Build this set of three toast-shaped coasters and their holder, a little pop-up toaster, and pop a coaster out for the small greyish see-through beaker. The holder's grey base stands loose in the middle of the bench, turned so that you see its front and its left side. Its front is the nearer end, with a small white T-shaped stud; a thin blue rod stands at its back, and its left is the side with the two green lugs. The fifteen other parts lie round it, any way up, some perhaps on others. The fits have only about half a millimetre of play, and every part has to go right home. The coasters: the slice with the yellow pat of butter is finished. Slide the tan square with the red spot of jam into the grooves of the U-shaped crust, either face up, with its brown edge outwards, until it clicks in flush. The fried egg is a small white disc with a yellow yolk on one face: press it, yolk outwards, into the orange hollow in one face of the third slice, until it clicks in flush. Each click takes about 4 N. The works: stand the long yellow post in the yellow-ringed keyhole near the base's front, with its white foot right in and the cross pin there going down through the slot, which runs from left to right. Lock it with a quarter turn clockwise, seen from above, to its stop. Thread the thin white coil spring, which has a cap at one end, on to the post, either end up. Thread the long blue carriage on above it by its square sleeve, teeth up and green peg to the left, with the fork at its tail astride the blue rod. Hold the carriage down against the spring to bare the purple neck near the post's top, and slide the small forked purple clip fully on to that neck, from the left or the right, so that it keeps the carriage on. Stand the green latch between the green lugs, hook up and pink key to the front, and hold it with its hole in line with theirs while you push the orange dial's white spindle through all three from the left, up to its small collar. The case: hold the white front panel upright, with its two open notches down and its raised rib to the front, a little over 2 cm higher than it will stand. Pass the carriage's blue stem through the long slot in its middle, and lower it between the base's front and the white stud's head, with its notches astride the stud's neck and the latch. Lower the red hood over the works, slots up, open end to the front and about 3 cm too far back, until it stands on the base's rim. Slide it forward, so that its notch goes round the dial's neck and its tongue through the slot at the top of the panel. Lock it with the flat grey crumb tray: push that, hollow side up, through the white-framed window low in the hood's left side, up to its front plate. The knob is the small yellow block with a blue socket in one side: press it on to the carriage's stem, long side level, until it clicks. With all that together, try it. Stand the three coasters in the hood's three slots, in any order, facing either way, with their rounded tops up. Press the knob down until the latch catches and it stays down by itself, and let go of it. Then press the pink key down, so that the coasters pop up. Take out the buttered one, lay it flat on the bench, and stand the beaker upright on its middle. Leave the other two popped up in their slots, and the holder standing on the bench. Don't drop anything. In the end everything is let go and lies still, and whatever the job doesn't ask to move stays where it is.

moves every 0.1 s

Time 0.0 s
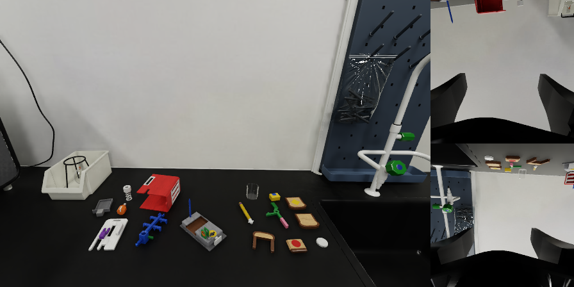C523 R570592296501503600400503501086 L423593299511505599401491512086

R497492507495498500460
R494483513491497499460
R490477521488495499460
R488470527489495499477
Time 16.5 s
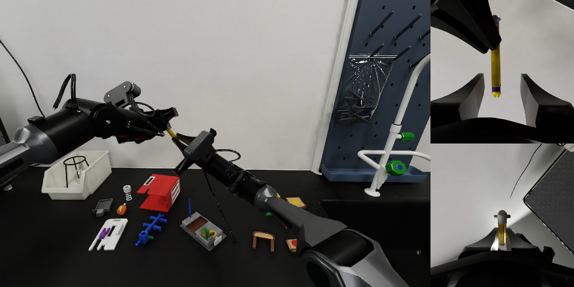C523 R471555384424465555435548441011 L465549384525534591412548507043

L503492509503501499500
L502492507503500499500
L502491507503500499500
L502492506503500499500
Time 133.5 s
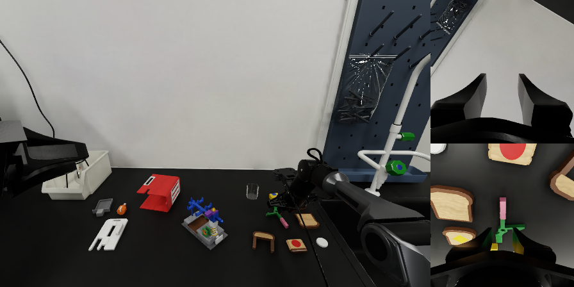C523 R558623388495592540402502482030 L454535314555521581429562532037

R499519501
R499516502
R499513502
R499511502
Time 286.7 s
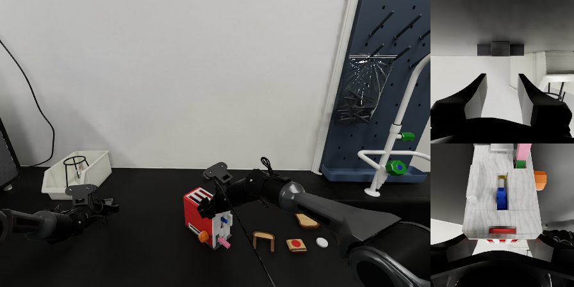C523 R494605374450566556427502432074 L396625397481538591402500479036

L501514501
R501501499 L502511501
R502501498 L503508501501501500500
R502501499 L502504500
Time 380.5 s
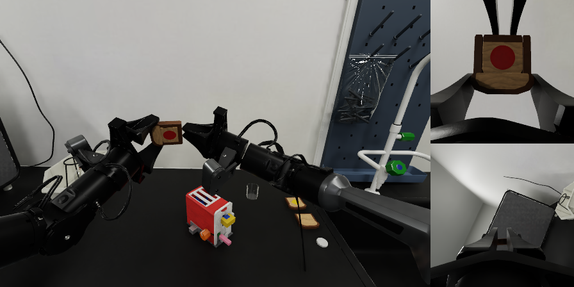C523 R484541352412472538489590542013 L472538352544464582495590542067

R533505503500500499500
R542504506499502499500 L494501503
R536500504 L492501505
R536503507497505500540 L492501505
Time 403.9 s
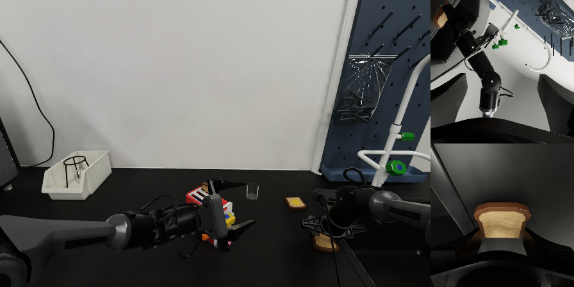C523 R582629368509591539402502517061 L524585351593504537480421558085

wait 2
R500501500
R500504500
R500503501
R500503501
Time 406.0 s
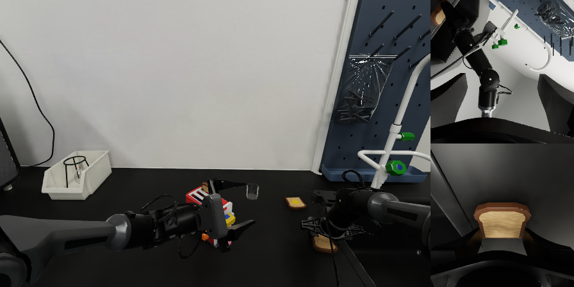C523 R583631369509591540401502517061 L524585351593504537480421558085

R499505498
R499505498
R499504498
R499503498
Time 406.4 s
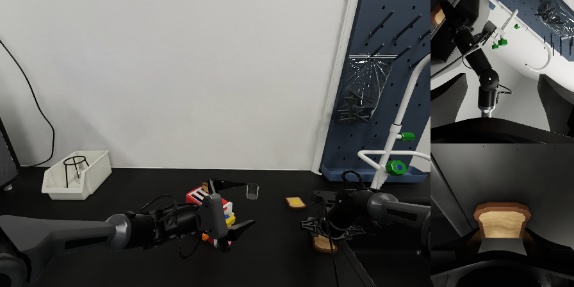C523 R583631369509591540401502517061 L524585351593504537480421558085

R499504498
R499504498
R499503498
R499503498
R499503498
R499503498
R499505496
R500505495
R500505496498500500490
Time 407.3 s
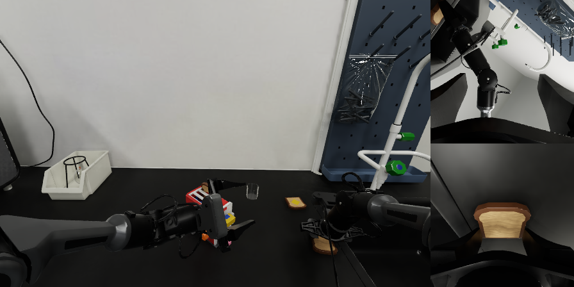C523 R582632368509591540402502517061 L524585351593504537480421558085

R500506496
R500507495
R500509494497500500490
R499510493496500500490
R499511492496500501490
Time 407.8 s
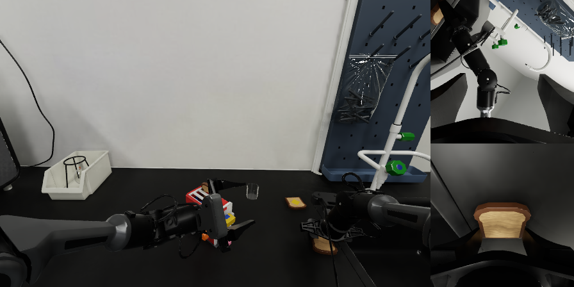C523 R582632368509591541402502517061 L524585351593504537480421558085

R500511492496500501490
R500511492496500500490
R499511492495500500490
R499511492495500500490
R499511492495500500490
R499511492495500501490
R500511492495500501490
R499510492496500500490
R499510492496500500490
R499506496497500500490
R500501500498500500490
R500492501
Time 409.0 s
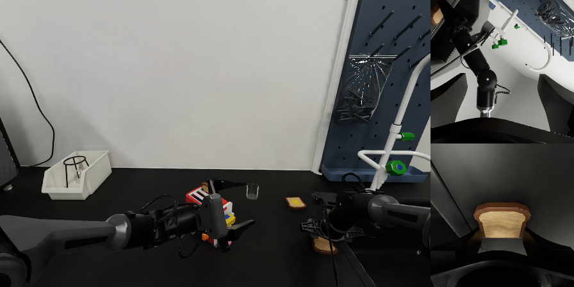C523 R582632368509591540402502517061 L524585351593504537480421558085

R500483502499500500490
R500476501500503504490
R500470503502506507490
R494464506505510513490
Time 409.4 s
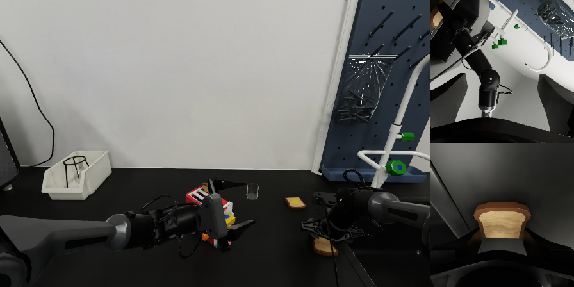C523 R582631366506593535402498521061 L524585351593504537480421558085

R490459508507513517490
R483454508509514520490
R478451508509513521490
R470449507509511523490
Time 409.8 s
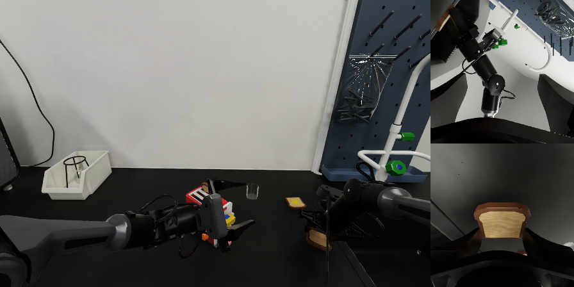C523 R577624367493592537409478535061 L524585351593504537480421558085

R465448507509510524490
R460446506509509525490
R457445505508508525490
R454446503507507526490
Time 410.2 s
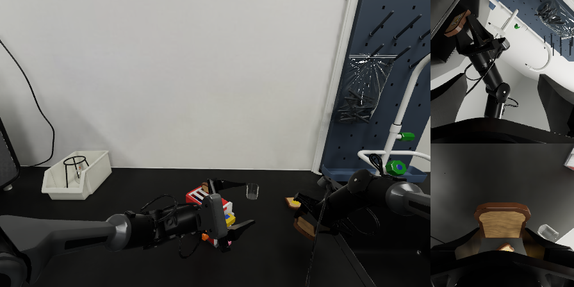C523 R566613368475587543422456544061 L524585351593504537480421558085

R451447502506505526490
R451449501505504527490
R452450500503504527490
R455452500502504528490
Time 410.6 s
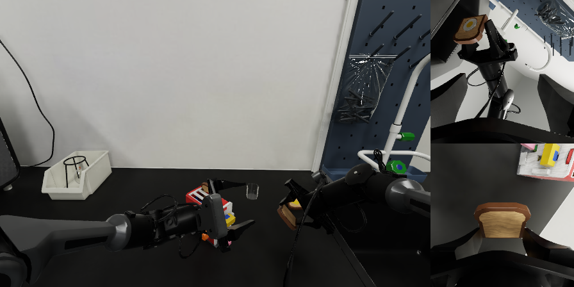C523 R553604368457578546439437548061 L524585351593504537480421558085

R458454500501504528490
R464456500500505528490
R469459499498505528490
R476464498497506528490
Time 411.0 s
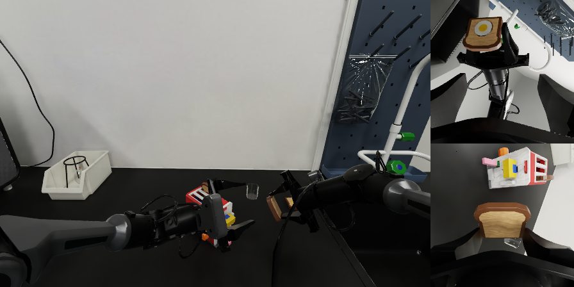C523 R545599368444568547458428555061 L524585351593504537480421558085

R480467498496506528490
R485471499498503521490
R490472499501501514490
R492475499503499508490
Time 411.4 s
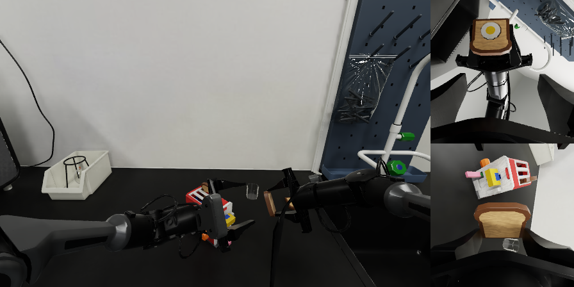C523 R542596368436560548475425561061 L524585351593504537480421558085

R492477499503498507490
R492477499503498507490
R492477499503498506490
R494479499503498505490
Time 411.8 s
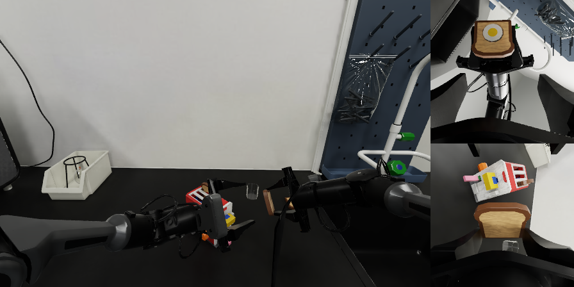C523 R541595368434558548478424561061 L524585351593504537480421558085

R496482500503499503490
R498487500503500502490
R499493500
R500497500
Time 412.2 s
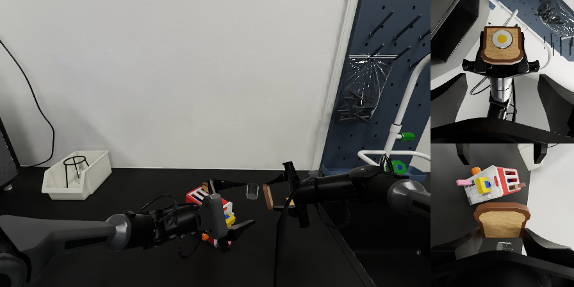C523 R540591368432555549480422559061 L524585351593504537480421558085

hold
hold
hold
hold
hold
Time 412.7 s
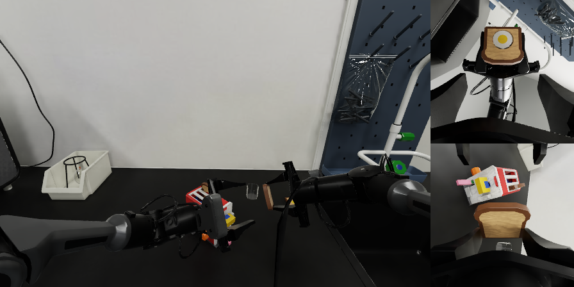C523 R540590368432555549479422559061 L524585351593504537480421558085

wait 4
L509500504
L518499509500499501500
L523499511
L524501509
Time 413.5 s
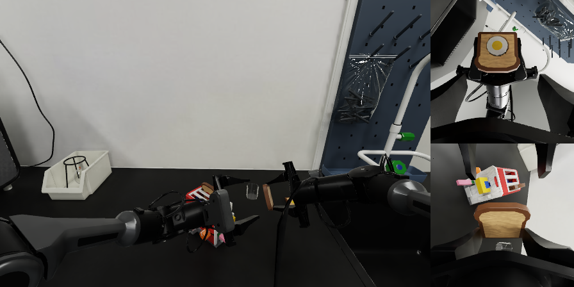C523 R540590368432555549479422559061 L527585355592504538480421557085

L522501506
L518501504
L515500504
L515499503
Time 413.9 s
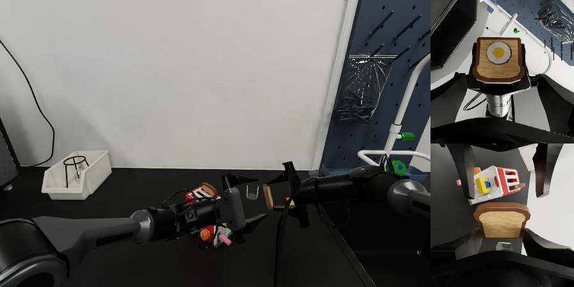C523 R540591368432555549479422559061 L533586358592505539480421558085

L514498503
L513498501
L511497500
L511497500
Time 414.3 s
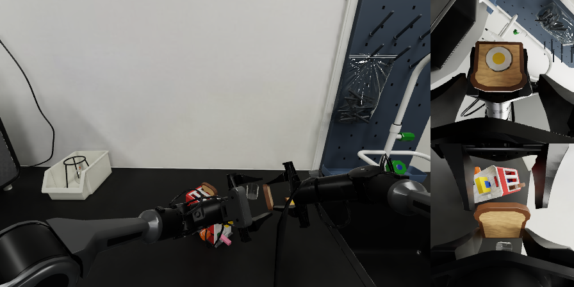C523 R540591368432555549479422559061 L536587360592505539479422558085

L511497500
L511497500
L508496498
L506496497
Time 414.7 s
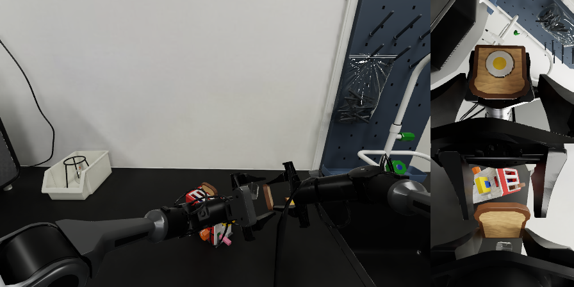C523 R540591368432555549479422559061 L539587361592505539479422559085

L504495496
L503495496
L503495496
L503495496
L502494496
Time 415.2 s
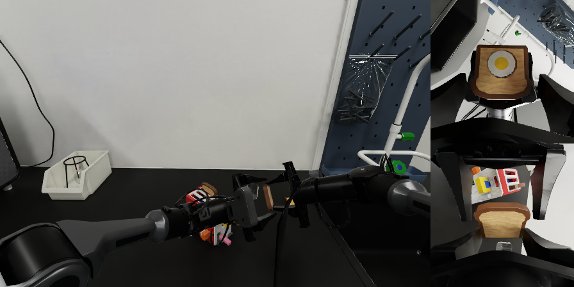C523 R540591368432555549479422559061 L539588360592506539480421559085

L501494497
L500494498
L500495499
L500496500
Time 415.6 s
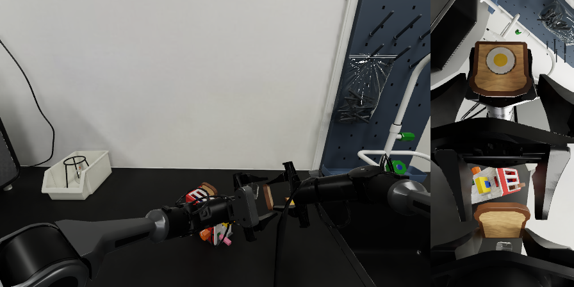C523 R540591368432555549479422559061 L540587360592505539480421558085

hold
hold
L500499500500499500460
L500500500500499500460
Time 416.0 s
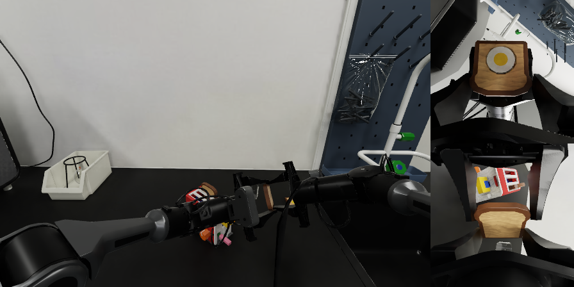C523 R541590368433555549479422559061 L540587360592506539481421558069

L500500500500500500460
L499499501501500500460
L499499501500500500460
L499499501500500500460
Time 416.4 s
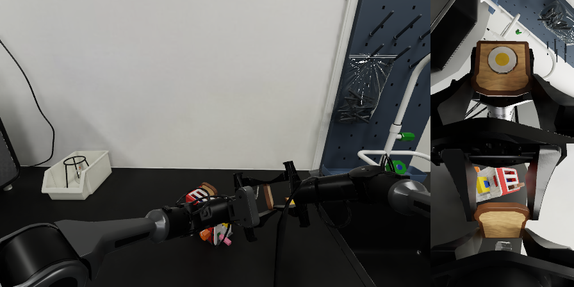C523 R541590368433555550480422559061 L540587360592506539481421558067

hold
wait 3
R500501500500499500515
R499501500500499500515
R500501500500499500513
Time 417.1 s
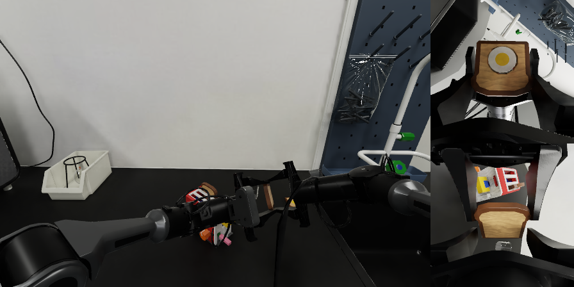C523 R541590368433555550479422558074 L540587360592506538481421558067

hold
hold
hold
hold
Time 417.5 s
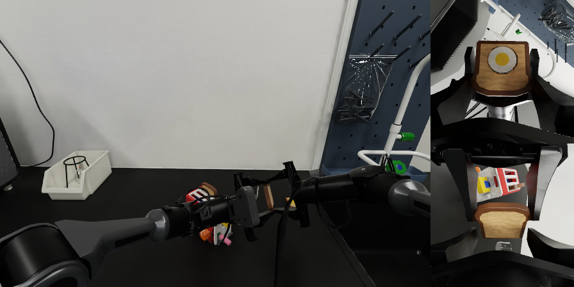C523 R541590368432555549479422558075 L540587360592506538481421558067

hold
hold
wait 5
R507495494
R514489489
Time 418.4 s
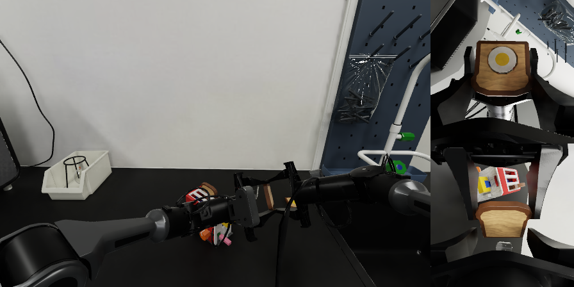C523 R542590368432555549479422559075 L540587360592506538481421558067

R520484484
R522481480
R525487493500503499500
R527495508500505499500
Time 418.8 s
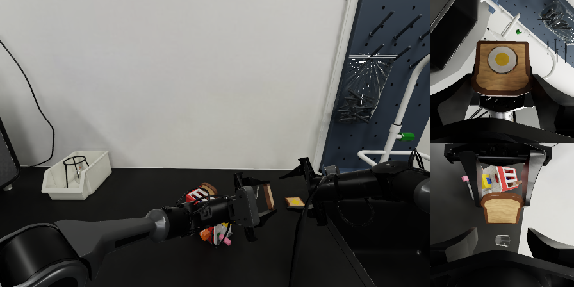C523 R550585365433555550479421558075 L540587360592506538481421558067

R521501514502504496500 L491488498501499499490
R514503515504501493500 L482476495502497498490
R508506512505500491500 L478472494502497498490
R508506513506500489500 L472471497501495498490
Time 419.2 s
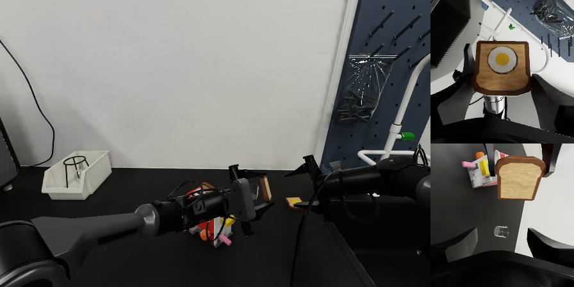C523 R554586368437558552473421555075 L536578357592503540478419555067

R508505514506500489500 L469474499500493499490
R508505515506500489500 L469480501499493499490
R508506517508500487500 L471486503494488500490
R510506520509499485500 L472491506490483501490
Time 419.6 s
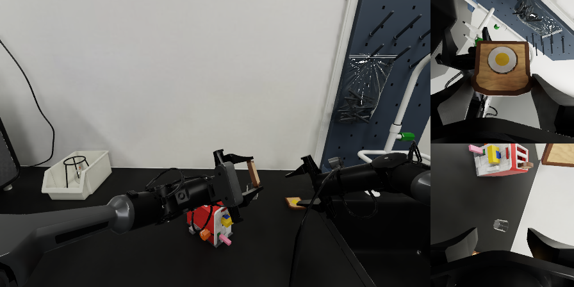C523 R556587371442561554464422550075 L528567357589499546473419552067

R512507523510499484500 L472496509485480501490
R513507524510499483500 L472499510483480501490
R513507525510499483500 L475503509482481501490
R513507526510499482500 L475506510481482501490
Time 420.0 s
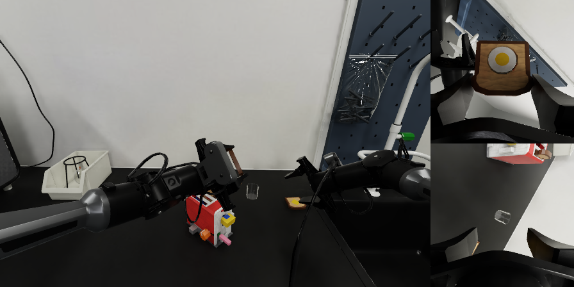C523 R560591377451566556447426541075 L516561361574508567457429556067

R514506528511499482500 L475509512481483500490
R515506528511499482500 L475507514481484500490
R515505529512499482500 L477507514481486500490
R516504529512499481500 L478508515481487499490
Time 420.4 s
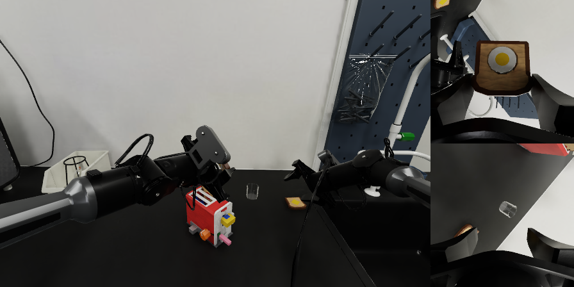C523 R563595384459570559433433533075 L507561364561523576444444561067

R516503530512499481500 L480512516480489499490
R516502530513499481500 L480514518480490499490
R516501530513499481500 L480519520479492499490
R517500530513499481500 L482525522478493500490
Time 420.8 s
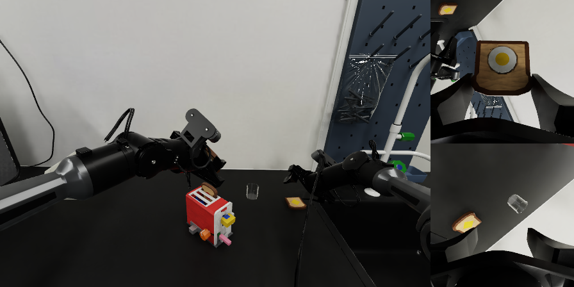C523 R565600390467572561422443525075 L501560367554535577435460564067

R517498530513499480500 L485530522478495500490
R517497531514499480500 L487531522480496500490
R516495531515498480500 L489531520482497500490
R516494531515498480500 L490530519483498500490
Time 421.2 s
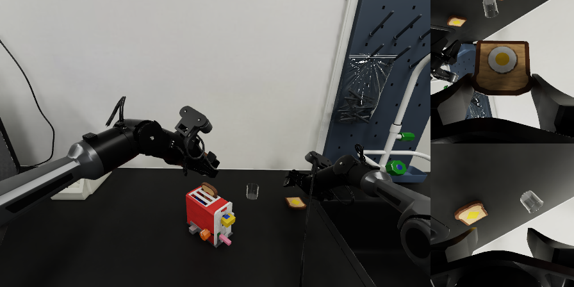C523 R569607398477573564411458516075 L497565372552551569429481568067

R516493530515498480500 L492529517485500500490
R516491530515498479500 L492528516486501500490
R515489529515497479500 L494528515488502501490
R515488529516497479500 L495528514489502501490
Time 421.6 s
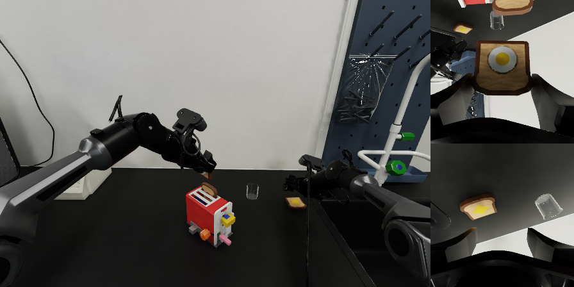C523 R572613404486573567404474508075 L495570376554558561429493570067

R514486528516496479500 L496535517490501502490
R514484527516496480500 L496540519491500502490
R511478522515498484500 L496535516493500503490
R510478523515498485500 L498534514494500503490
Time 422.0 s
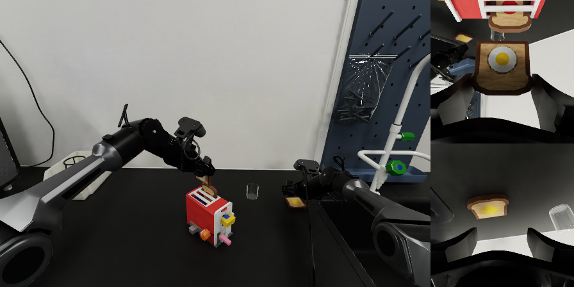C523 R574618408491572568401487501075 L494577380554562556429499570067

R510478524515498486500 L499531512496500504490
R510478523515499487500 L500527510497500503490
R509479521513500490500 L499524509497500503490
R508477519513501493500 L499520508498500503490
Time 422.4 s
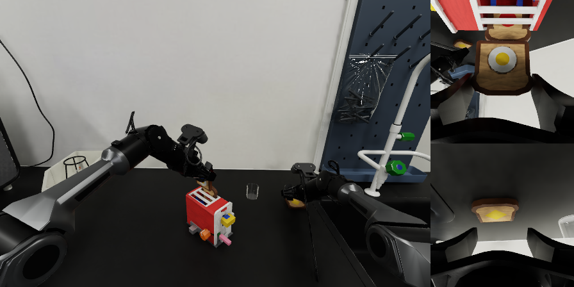C523 R576624411495572570400496497075 L495584383554565554429501570067

R507474518513501495500 L499517507499501503490
R507473517513502495500 L498516505498501503490
R508472517513502496500 L498516505498500503490
R508471517513503496500 L498515504498500503490
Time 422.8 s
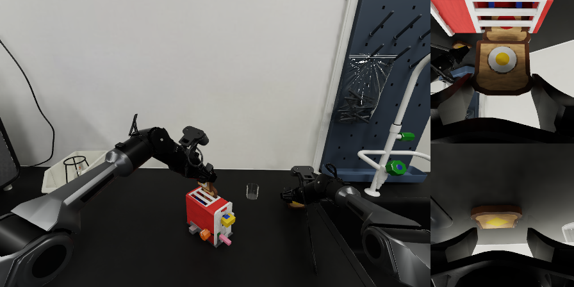C523 R576627412495572569400497496075 L496586384554565554429501570067

R508471517512502496500 L498516504498500503490
R507469517512502496500 L497515503498500502490
R507467515512502496500 L497514503
R506466513512502496500 L497513502
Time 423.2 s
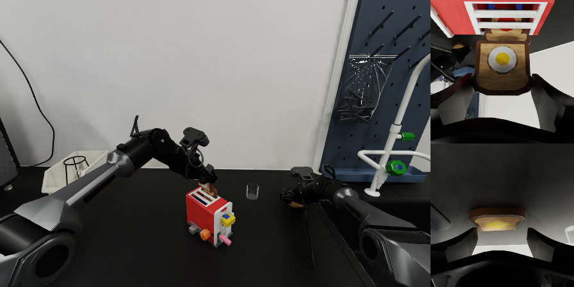C523 R576628414495571570400497496075 L496586384554565554429501570067

R506466512512502496500 L497512502499500503490
R507465512512502496500 L496513503499500503490
R506465512512502496500 L497512503499500503490
R506468511511502497500 L497511502
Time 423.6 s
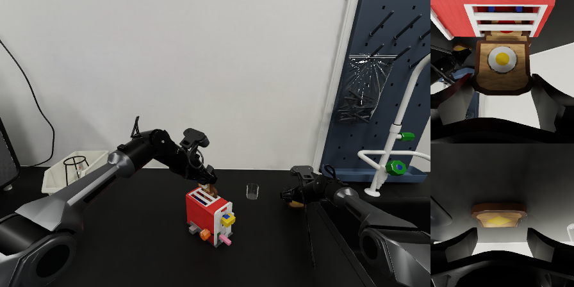C523 R577626415497569572400499496075 L496588384553566553429501570067

R504472509509502498500 L497509502
R503481506506502499500 L498504501
R501490503503501500500 L498501501
R501496501
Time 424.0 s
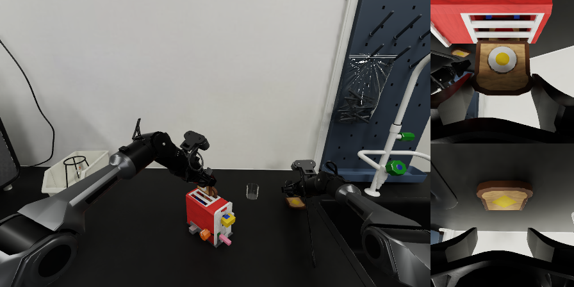C523 R578621417499565576400501498075 L495590385552567553429500570067

hold
hold
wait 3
L502502500499500500490
L503504500498501501490
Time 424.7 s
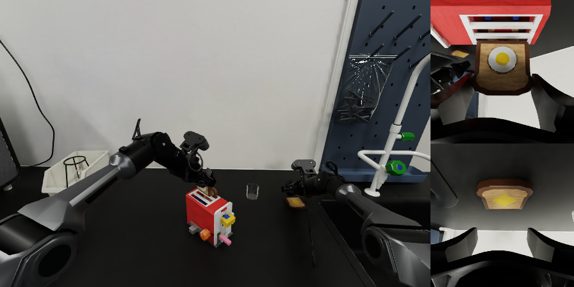C523 R578620417499564576400501498075 L495590385552567553429500570067

L504504500
L503503499
L502501498
L502499498
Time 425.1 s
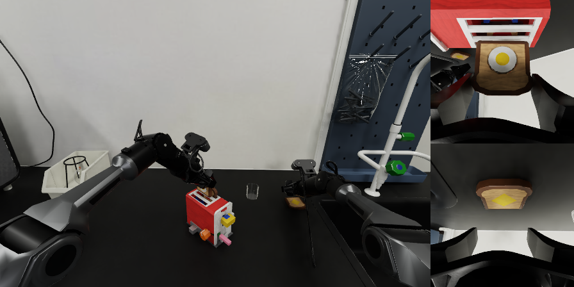C523 R578620417499564577400501498075 L495591385552568552429500571067

L503499498
L502499498
L502499498
hold
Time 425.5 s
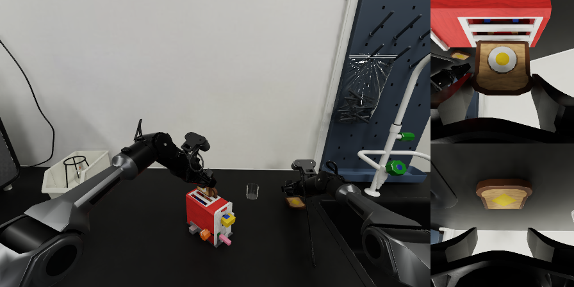C523 R578620417499564577400501498075 L495591385552568552429500571067

hold
L500503500
L500506500
L500506500
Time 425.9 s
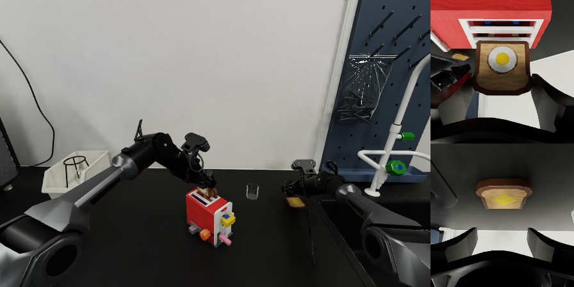C523 R578620417499564577400501498075 L495592385551569551429501570067

L500503501
hold
L500498501
L501498501
L501498500
hold
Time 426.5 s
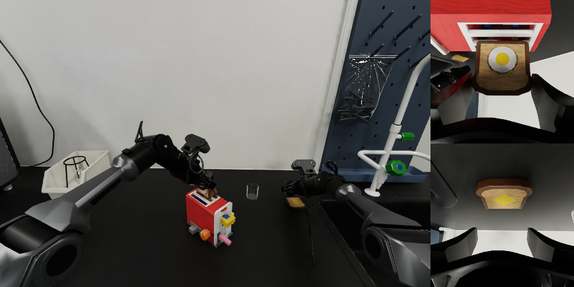C523 R578620417499564577400501498075 L495593385551569551429501570067

hold
L500498500
L500497500
L501497499
L501497499
